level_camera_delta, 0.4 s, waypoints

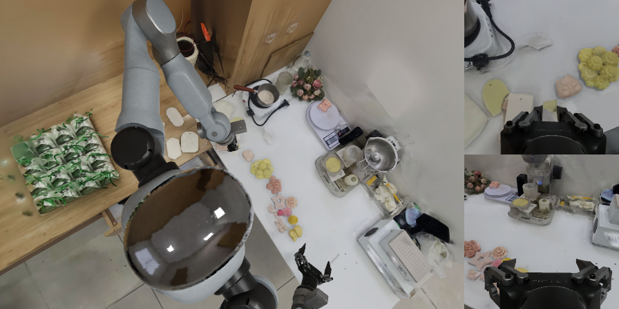R 453 1020 -83, 50 58 65, 80 -1 -60, 102. L 174 1119 341, 38 92 7, 19 0 -98, 24. Camera 1174, 13 96 26, 99 -14 0

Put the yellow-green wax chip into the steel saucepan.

L533464549499502505497
